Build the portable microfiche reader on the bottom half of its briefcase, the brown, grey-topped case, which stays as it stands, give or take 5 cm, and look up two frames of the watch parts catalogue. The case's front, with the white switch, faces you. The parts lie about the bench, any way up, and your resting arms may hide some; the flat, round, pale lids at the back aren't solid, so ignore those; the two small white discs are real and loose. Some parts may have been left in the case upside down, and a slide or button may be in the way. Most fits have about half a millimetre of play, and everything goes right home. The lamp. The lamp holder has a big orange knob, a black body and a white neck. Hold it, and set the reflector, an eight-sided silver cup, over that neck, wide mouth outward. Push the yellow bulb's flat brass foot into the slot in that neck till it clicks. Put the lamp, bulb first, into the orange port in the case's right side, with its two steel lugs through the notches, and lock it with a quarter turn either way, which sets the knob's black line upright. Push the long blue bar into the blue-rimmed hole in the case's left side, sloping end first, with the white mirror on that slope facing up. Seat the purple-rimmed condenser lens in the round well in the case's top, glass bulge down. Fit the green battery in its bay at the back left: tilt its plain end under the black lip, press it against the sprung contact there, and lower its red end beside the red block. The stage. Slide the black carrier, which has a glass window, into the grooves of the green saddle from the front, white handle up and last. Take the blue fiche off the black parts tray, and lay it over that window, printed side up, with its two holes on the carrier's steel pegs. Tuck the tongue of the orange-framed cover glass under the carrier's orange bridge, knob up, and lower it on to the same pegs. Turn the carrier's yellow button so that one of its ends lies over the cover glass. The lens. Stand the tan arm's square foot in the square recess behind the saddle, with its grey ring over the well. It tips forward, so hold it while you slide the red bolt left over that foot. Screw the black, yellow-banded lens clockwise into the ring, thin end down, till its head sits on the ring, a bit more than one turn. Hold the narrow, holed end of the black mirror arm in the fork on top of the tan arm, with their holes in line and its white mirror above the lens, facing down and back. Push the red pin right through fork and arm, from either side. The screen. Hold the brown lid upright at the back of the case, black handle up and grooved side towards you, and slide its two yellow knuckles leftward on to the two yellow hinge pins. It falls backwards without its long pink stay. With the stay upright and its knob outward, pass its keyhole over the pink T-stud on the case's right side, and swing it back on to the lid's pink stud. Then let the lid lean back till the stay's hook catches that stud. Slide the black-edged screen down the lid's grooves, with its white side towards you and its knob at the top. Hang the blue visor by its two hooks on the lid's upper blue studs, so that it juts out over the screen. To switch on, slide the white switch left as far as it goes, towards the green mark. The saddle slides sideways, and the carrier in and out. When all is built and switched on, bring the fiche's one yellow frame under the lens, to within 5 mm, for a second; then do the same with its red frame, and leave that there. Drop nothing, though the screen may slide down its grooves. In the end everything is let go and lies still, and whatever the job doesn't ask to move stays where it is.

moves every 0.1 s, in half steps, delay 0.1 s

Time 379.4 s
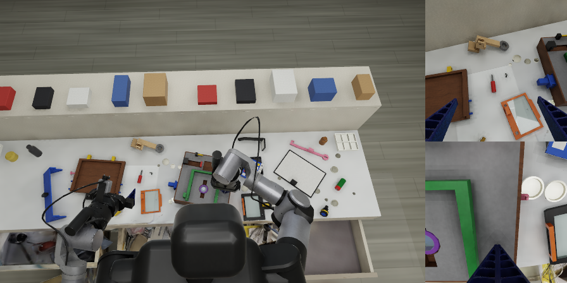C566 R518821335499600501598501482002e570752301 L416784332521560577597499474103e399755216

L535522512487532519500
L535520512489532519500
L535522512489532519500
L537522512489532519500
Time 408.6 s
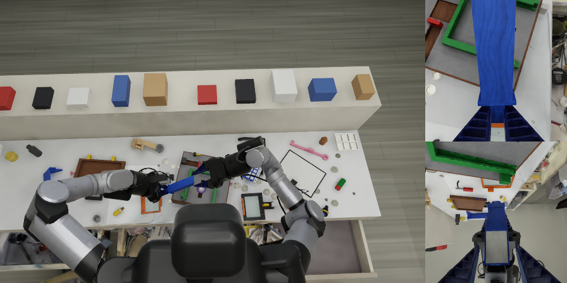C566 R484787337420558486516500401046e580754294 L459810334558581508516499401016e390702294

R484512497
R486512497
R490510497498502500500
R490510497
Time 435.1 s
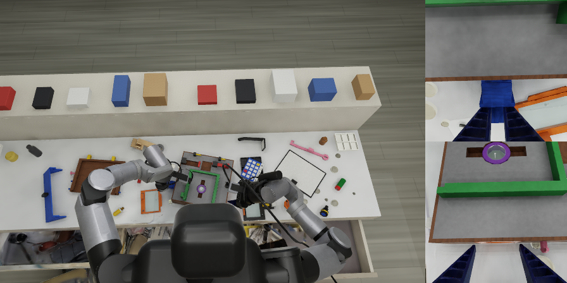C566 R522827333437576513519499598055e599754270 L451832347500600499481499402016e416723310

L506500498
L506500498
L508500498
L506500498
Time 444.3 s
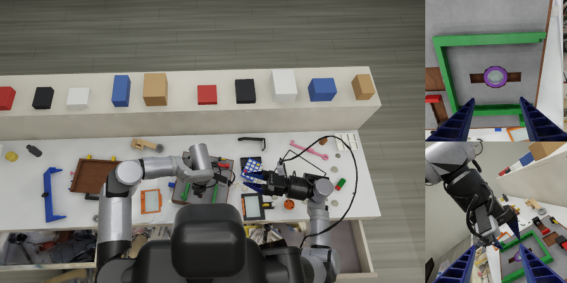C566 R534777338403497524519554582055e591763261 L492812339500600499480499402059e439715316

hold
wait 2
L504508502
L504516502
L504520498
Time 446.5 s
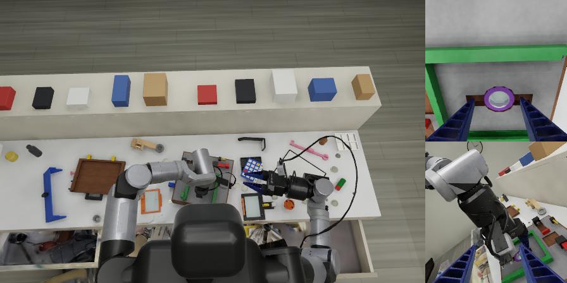C566 R534777338403497524519554582055e591763261 L493824340500600500482500402059e444723315

L500504498502500500460
L500502498500500500460
L502502502500500500462
L502502502500500500462
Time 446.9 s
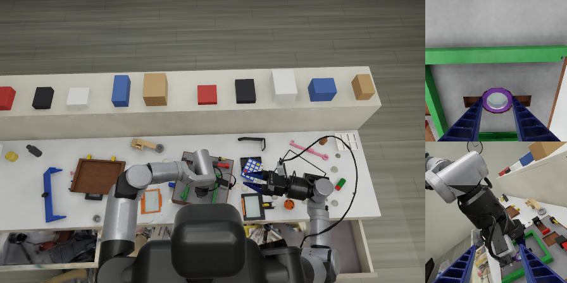C566 R534777338403497524519554582055e591763261 L493824339499600500482499402039e444723315

L502502502502500498462
hold
hold
hold
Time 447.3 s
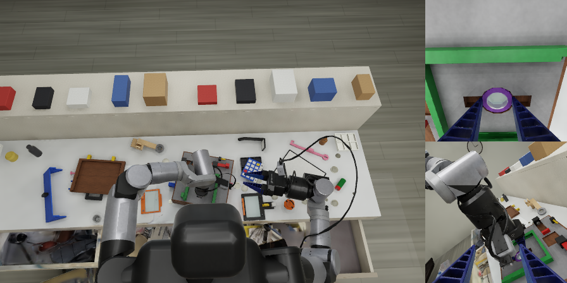C566 R534777338403497524519554582055e591763261 L493824339500600500482500402039e443723315

hold
L502496502
L502492502
L502488502
L502486502
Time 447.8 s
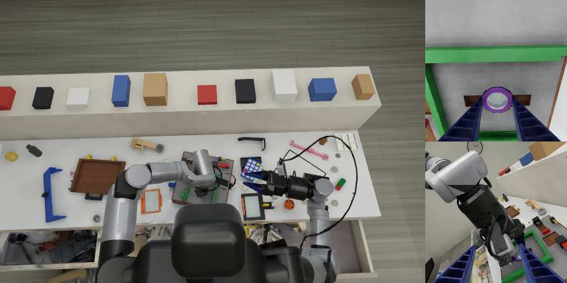C566 R534777338403497524519554582055e591763261 L493824339500600500482500402039e443722315

L502468502
L502450500
L508442502505506488490
L514440501507510476490
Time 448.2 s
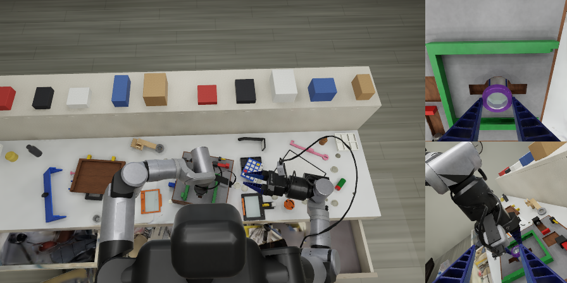C566 R534777338403497524519554582055e591763261 L493816339501600501482501402039e440718316

L516454501512512471490
L522466499514514467490
L518476495512516465490
L518476497512516465490
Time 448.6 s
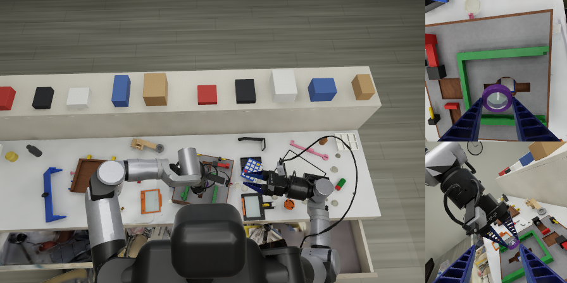C566 R534777338403497524519554582055e591763261 L496808341524597509475515404039e425713314

L518476495510514465490
L518476495512514465490
L516476499512512467490
L516476497512514467490
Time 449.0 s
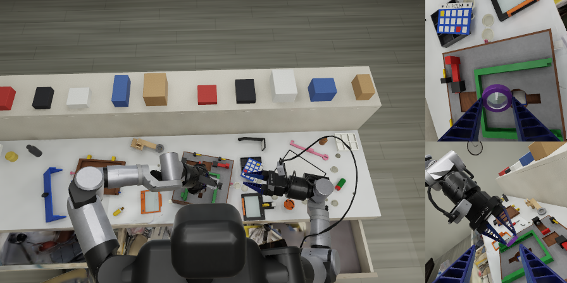C566 R534777338403497524519554582055e591763261 L500802341548586514471531409039e411715309

L518476499512514465490
L516478499510512465490
L514476501512512465490
L512476503512510467490
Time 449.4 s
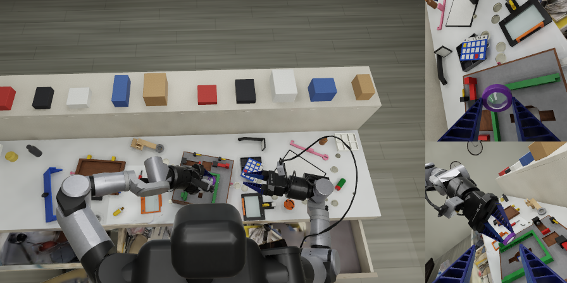C566 R534777338403497524519554582055e591763261 L504797341571569514471546416039e402720303

L512476505512510467490
L514478505512510469490
L508484506507506476490
L508484504505506474490
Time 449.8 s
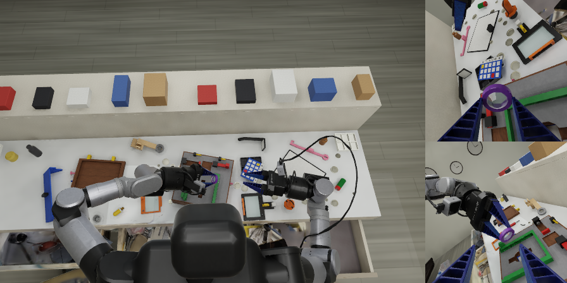C566 R534777338403497524519554582055e591763261 L507793341585551513476559423039e397731295

L514476505512510469490
L514476507510508465490
L512474509510508465490
L510474509510510465490
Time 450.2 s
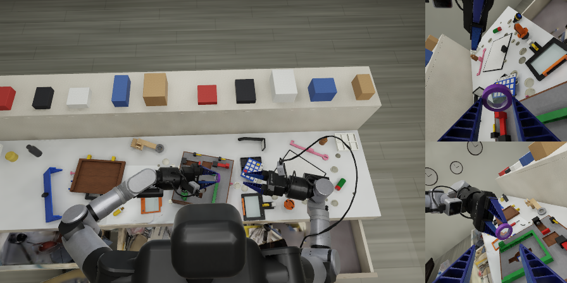C566 R534777338403497524519554582055e591763261 L510787341595530508484570430039e400748287

L510476509510510465490
L512478509510510465490
L512478507512510467490
L514476507512510467490
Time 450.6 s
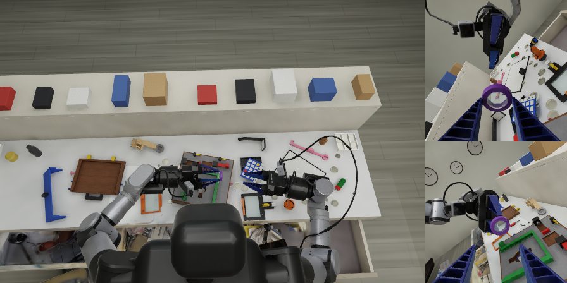C566 R534777338403497524519554582055e591763261 L513782341600504500497578438039e411759284

L518476507512512465490
L524484505507508476490
L522498505500500492490
L518496499500500496490
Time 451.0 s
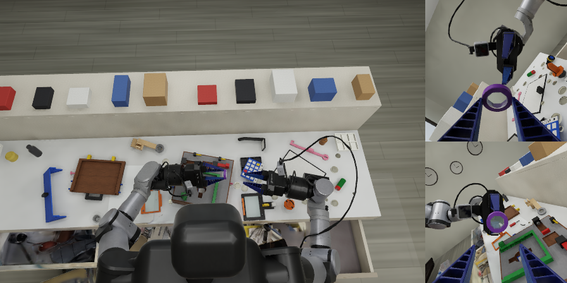C566 R534777338403497524519554582055e591763261 L518778341599485492508582443039e425762288

L516496499
L514496499502500496490
L512496499
L510496499502502496490
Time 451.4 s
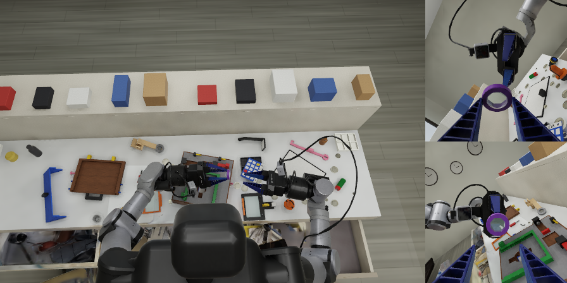C566 R534777338403497524519554582055e591763261 L521778341598483492510582443039e427763288

L510494499
L512494501e503494510
L510496501
L504502496
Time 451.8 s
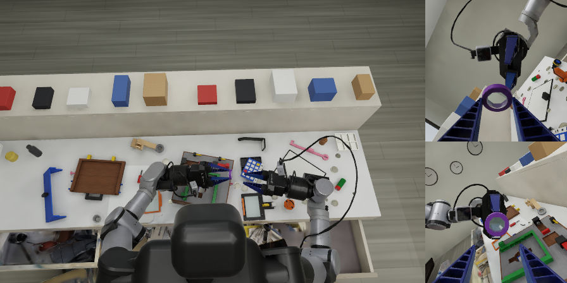C566 R534777338403497524519554582055e591763261 L523777341598481492511582444039e429763289

hold
hold
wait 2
R492498502
R486498503
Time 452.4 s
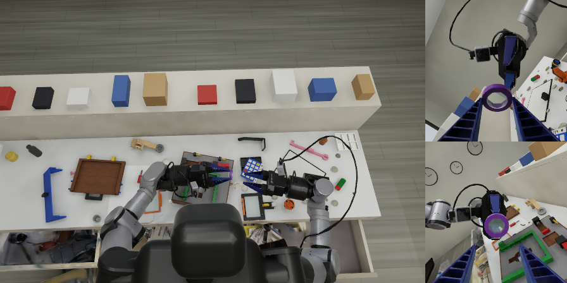C566 R534777338403497524519554582055e591763261 L523777340598481491511582444039e429762290

R482498505
R480498505e473516509
R486498503e471518508
R488494505
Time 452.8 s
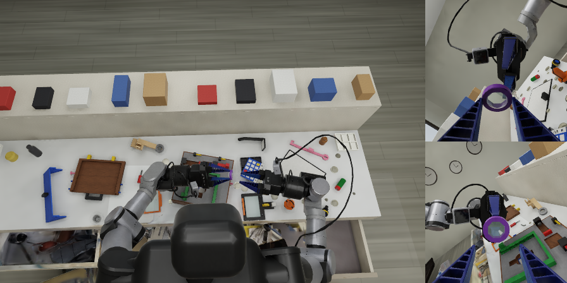C566 R531777339403497524519554582055e588765261 L523777340598481491511582444039e429762289

R486496505
R482498503500498500500
R486498503e481510509
R486498503e478512507
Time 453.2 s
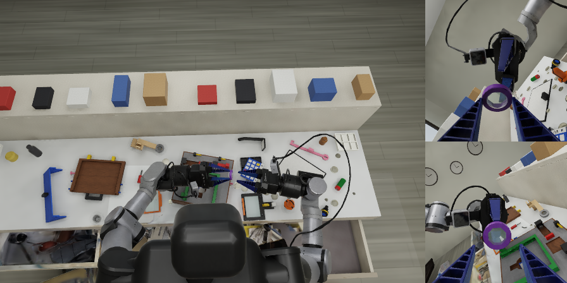C566 R528777340403497523518554582055e586767262 L523777340598481491511582444039e429762289

R486496505
R486498503
R492498502
R490500501
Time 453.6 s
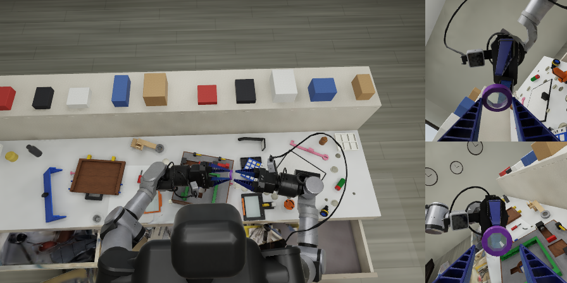C566 R525777341403497523518554582055e583768263 L523777340598481491511582444039e429762289

R488500503
R486500503e482508505
R490500501e482508505
R496496502500500502460
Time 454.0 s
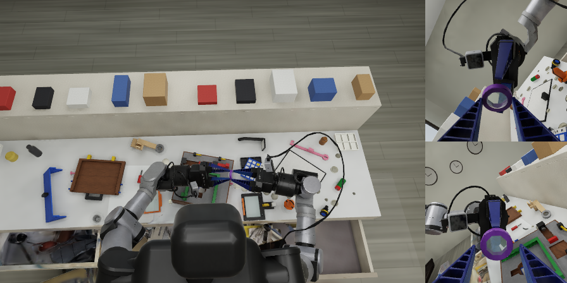C566 R523777341403497523518554582055e581769263 L523777340598481491511582444039e429762289

R500498500500500500460
R500498500500500500460
R500500500500500500462
R500500500500500500462
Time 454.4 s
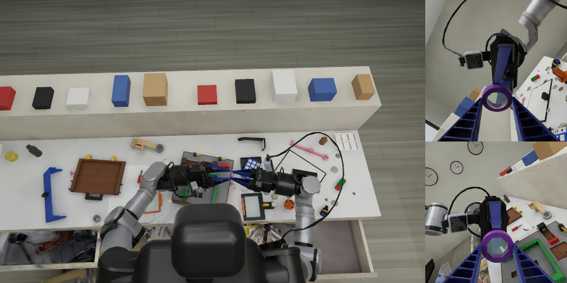C566 R523777341403497523518554582039e580770263 L523777340598481491511582444039e429762289

R500500500500500500462
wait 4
L500500500500500498516
L500500500500500498516
L502500502500500500513
hold
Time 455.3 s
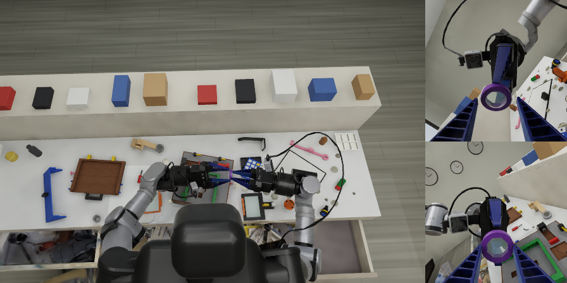C566 R523777341403497523518554582039e580770263 L523777340598481491511582444052e429762289

hold
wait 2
L476504503
L452508503
L435516508500500502500
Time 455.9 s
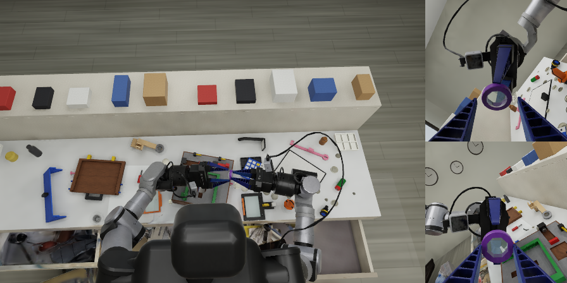C566 R523777341403497523518554582039e580770263 L520777340598481491511582444053e428762290

L434518506500500506500
L432520506503504516500
L430522500505508524500
L452516497505506520500
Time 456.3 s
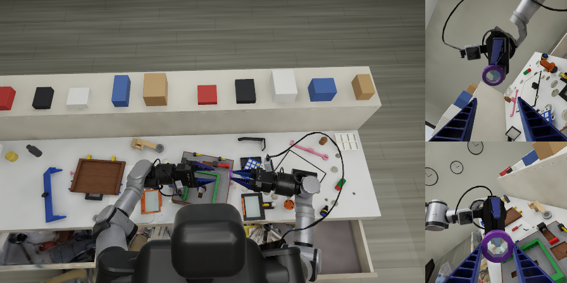C566 R523777341403497523518554582039e580770263 L506781342599489489503583445053e421759291

L454518495505508524500
L444526493506510532500
L432524496508510537483e443446515
L436524494506512536483e451444517
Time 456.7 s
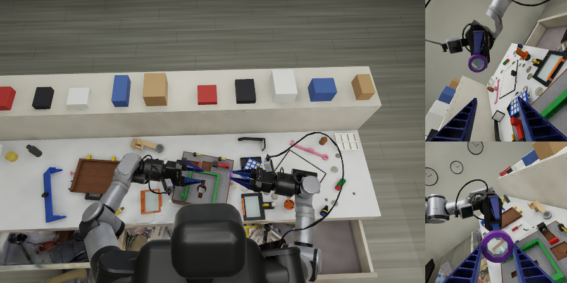C566 R523777341403497523518554582039e580770263 L495786341598510483483584449050e412752292

L436528494506512536490
L436528492506512534500
L432526492506512536500
L434524494506512536500
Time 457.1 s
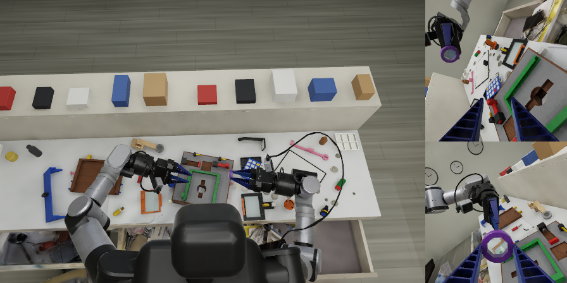C566 R523777341403497523518554582039e580770263 L481792340590536477457578455037e403742295

L434524494506512534500
L434526494506512534500e479448511
L432524494506510536500e479444511
L432526494508510538500
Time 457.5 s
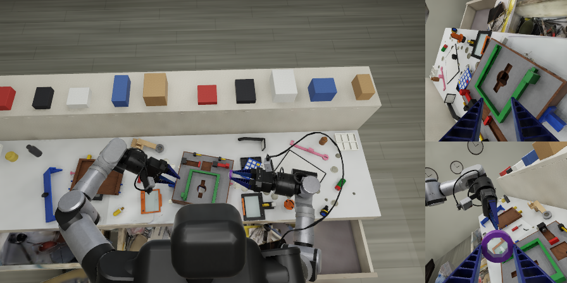C566 R523777341403497523518554582039e580770263 L467797339576559472435566462037e399733297

L434526494506512536500
L434524494506512534500
L432524496506510534500
L432524496506510536500
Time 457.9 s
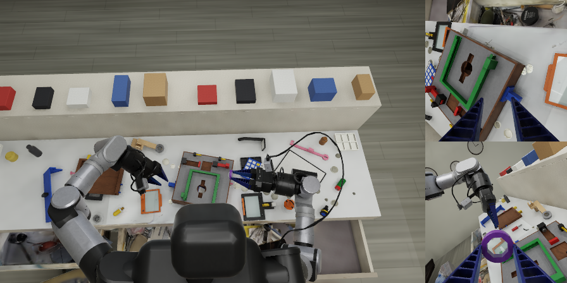C566 R523777341403497523518554582039e580770263 L452803339555578470417548471037e397725298

L434524496506512536500e498460508
L432524494506512534500e500460508
L428524494506510536500
L430524494506510536500
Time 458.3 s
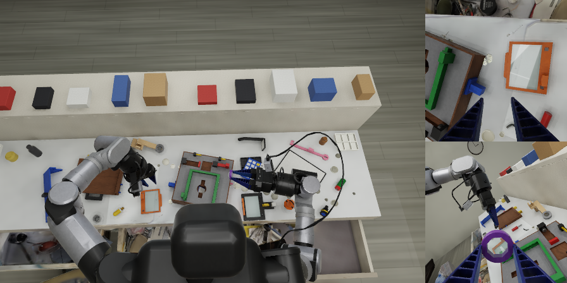C566 R523777341403497523518554582039e580770263 L438808338530591471405525480037e396718299

L442528495504510530500
L454532493503508524500
L464530492503506520500
L480518493501504512500
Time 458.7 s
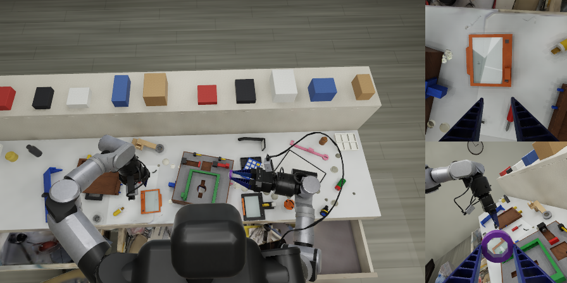C566 R523777341403497523518554582039e580770263 L426814338509596473401505486037e397716300

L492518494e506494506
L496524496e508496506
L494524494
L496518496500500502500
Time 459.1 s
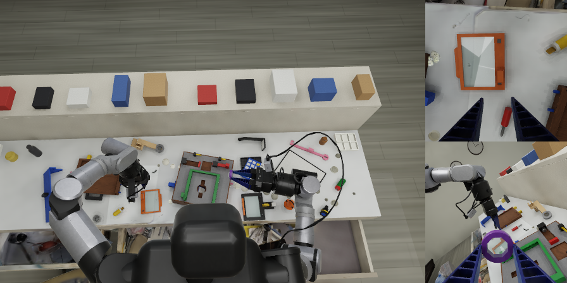C566 R523777341403497523518554582039e580770263 L425818337505596474401502488037e398716301

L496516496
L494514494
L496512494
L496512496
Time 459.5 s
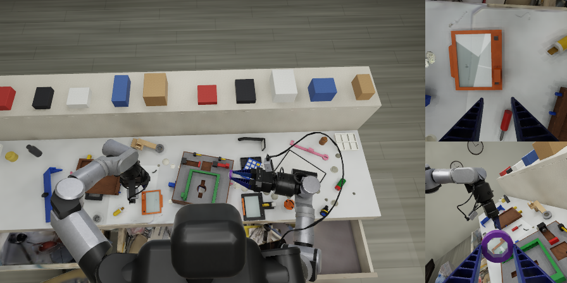C566 R523777341403497523518554582039e580770263 L424820337505597474401501488037e398717301

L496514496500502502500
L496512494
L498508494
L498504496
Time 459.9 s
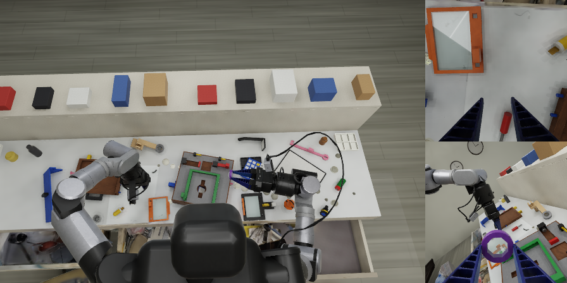C566 R523777341403497523518554582039e580770263 L424822336504597475401501488037e398718301

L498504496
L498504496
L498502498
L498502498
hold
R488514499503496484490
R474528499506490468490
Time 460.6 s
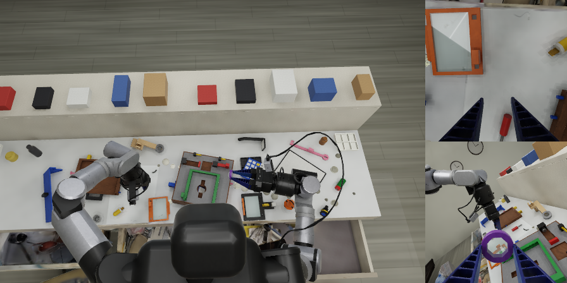C566 R522777341403499523519554582039e580769264 L424823336504597474401501489037e398718301

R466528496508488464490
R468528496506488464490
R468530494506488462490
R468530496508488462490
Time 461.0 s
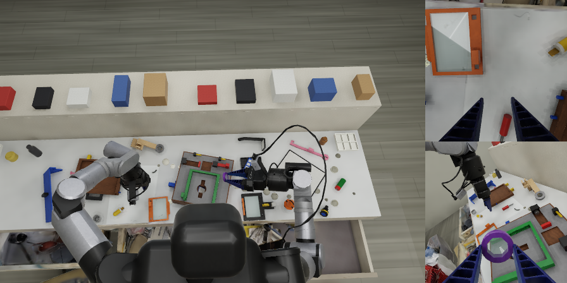C566 R517783341404520517525547585039e582768266 L424823336504597474401501489037e398718301

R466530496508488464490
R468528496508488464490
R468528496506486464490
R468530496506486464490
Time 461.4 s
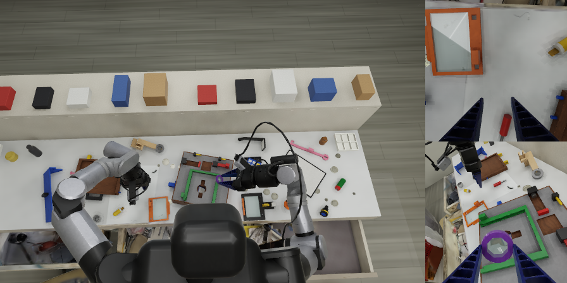C566 R510791341413548511530534589039e583765272 L424823336504597474401501489037e398718301

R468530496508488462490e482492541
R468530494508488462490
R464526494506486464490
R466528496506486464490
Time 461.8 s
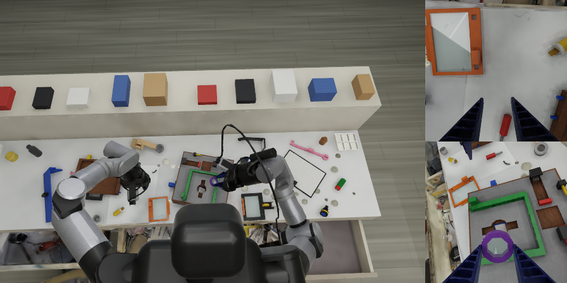C566 R505797340426567507531523592039e581763280 L424823336504597474401501488037e398718301

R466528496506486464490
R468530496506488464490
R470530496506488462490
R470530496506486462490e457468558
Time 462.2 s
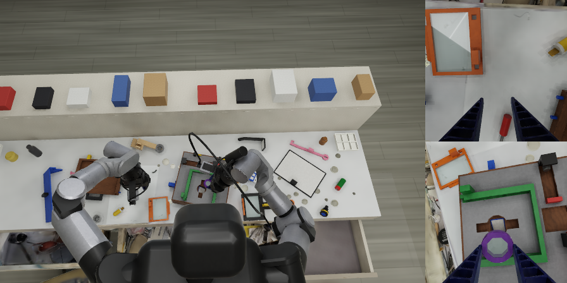C566 R498804340449586505527511596039e572760291 L424823336504597474401501488037e398718301

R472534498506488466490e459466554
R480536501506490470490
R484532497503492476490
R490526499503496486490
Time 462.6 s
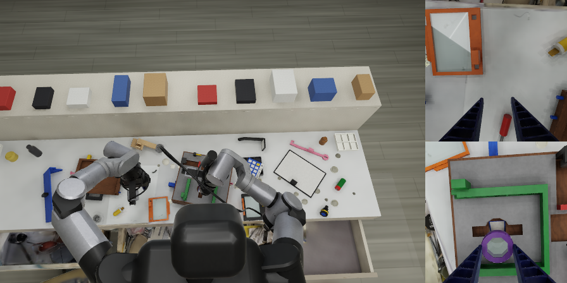C566 R493811339469595505521502598039e564755300 L424823336504597474401501488037e398718301

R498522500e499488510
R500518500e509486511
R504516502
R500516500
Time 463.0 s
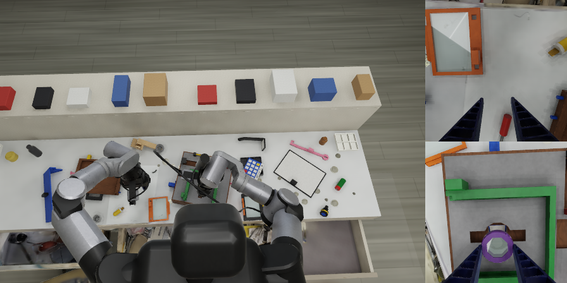C566 R492815339473596506520500598039e562753302 L424823336504597474401501488037e398718301

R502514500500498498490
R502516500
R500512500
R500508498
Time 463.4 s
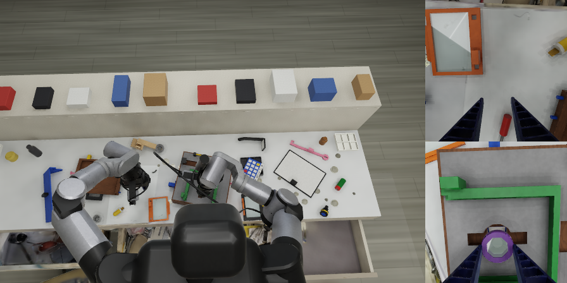C566 R492818339474596505520500598039e561753302 L424823336504597474401501488037e398718301

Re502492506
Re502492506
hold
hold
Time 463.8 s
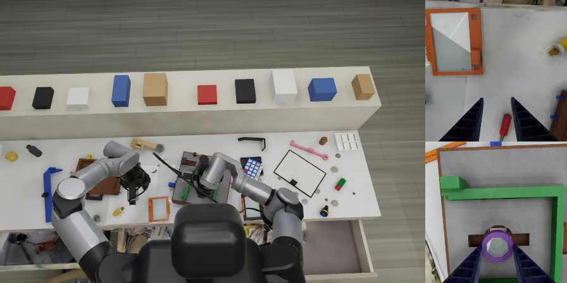C566 R492818339474596505519500598039e562753303 L424823336504597474401501489037e398718301

hold
R502506502502500496490
R500510504502500494490
R498510502
R498508502
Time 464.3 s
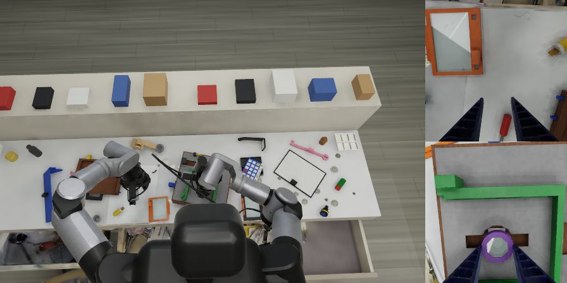C566 R492820340476597506519499598039e561753303 L424823336504597474401501489037e398718301

R500508502
R498508500
R500508500
R500508498
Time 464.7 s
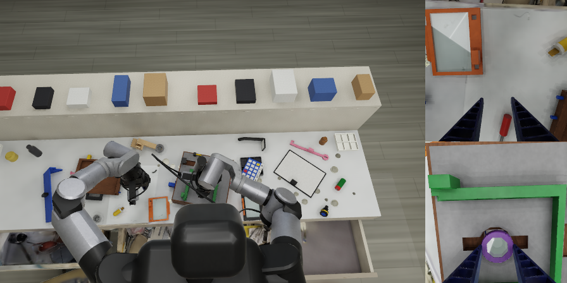C566 R492821340476597506520498598039e560753303 L424823336504597474401501489037e398718301

R500508498
R500500500
hold
R500500498
hold
R498500496
R496502494
R494506496
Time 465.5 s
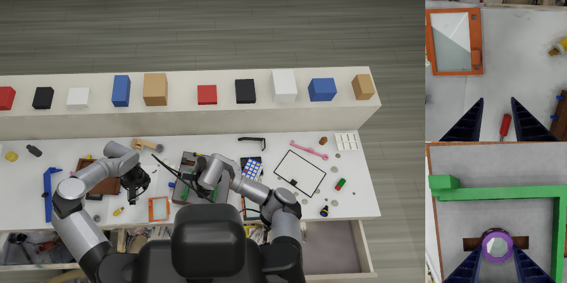C566 R492821340476597506520498598039e560753303 L424823336504597474401501489037e398718301

R496508500
R498506502
hold
R500502500
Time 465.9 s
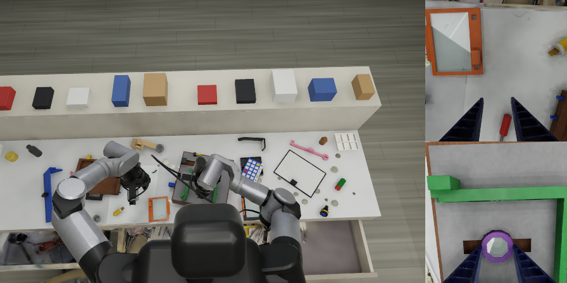C566 R491822340476597506520499598039e559753303 L424823336504597474401501489037e398718301

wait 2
R498502498
hold
R498500498
R498500498
R496504500
R496504500
